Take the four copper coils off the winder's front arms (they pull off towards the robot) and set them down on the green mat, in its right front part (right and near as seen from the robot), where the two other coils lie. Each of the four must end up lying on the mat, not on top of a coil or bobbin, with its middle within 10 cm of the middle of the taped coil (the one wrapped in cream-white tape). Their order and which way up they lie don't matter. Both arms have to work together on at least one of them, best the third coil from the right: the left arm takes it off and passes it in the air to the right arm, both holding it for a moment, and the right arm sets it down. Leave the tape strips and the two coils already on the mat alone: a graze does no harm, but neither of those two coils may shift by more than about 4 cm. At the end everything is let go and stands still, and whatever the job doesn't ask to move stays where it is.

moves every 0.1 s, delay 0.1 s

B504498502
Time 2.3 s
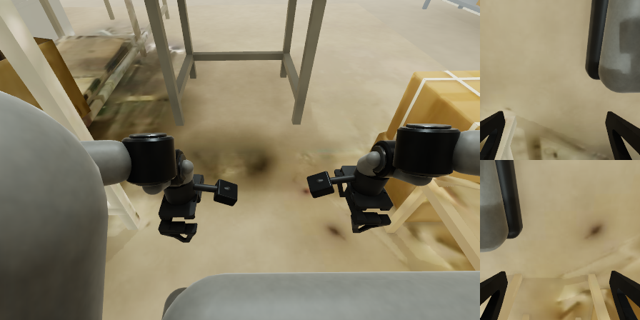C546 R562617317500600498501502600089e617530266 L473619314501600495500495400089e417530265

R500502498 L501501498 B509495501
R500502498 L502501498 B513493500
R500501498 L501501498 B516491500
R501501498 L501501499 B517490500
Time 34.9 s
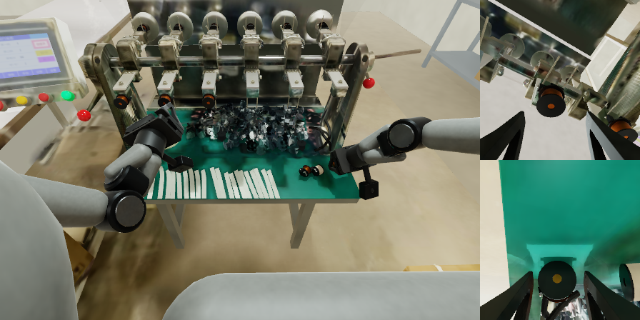C545 R569629370486586549404501471044e604532286 L453575365497499600413549498054e420521270

L501502513
L500500512
L501502509
L500502508
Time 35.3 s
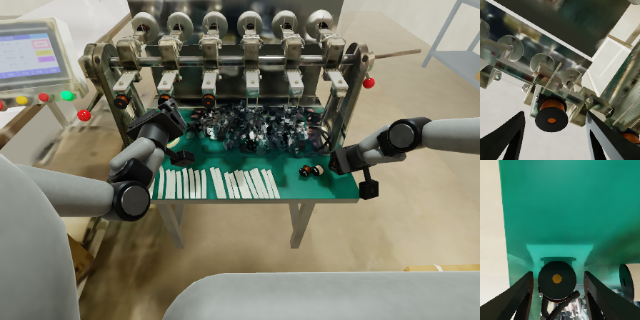C545 R569629370486586549404501471044e604532286 L453575369497499600413549498054e420523272

L500501505500500500460
L500501502500501500460
L500500501500501500462
L498502501499500500472
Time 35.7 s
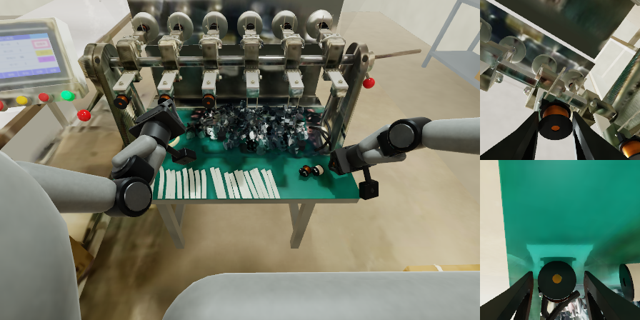C545 R569629370486586549404501471044e604532286 L454575371498498600413549499029e421523273

L499502501499499500472
L500502501499499500472
R500494499 L499502500
R500488498 L497501499
R500485498 L497501499
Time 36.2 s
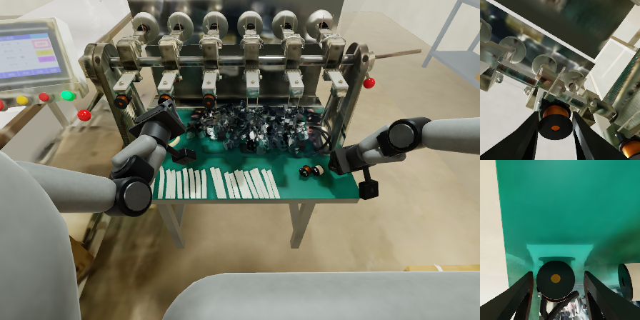C545 R568628370485586549404500470044e604532286 L454575371498498600413549499029e421523273

R504483498 L498501498
R505484497 L498501498
R504485497 L497502497
R504489498 L498503497
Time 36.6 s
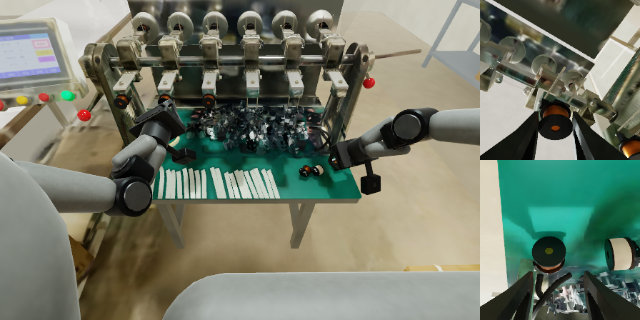C545 R567622370484586549405499470044e605528284 L454575371498499600413549499029e421523273

R502489496497503501511 L499503494
R500488494495505502511 L500502490
R499485495495506503506 L500501487
R500488498497504502500 L502501490
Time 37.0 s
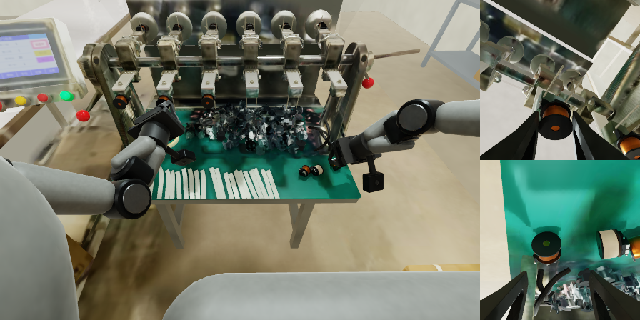C545 R567619367484588545404495474053e605526283 L454576369497500600413549497029e421522272

R499491499497504502500 L501497492
R498494496494506503500 L501497487
R498493496494507504500 L500499484
R498492499495506503500 L499497488
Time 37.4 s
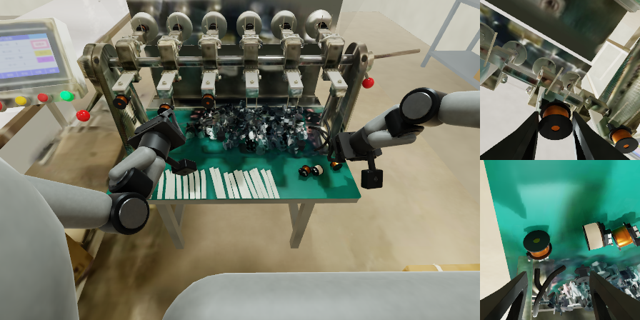C545 R565616366482590540403489481054e605524283 L455577363498501600413549498029e420522271

R497492497493507504500 L503497491499502498490
R496491496492509505500 L507500490496505496490
R493492496493507505500 L506501491496505497490
R493492496493507505500 L506500495496504496490
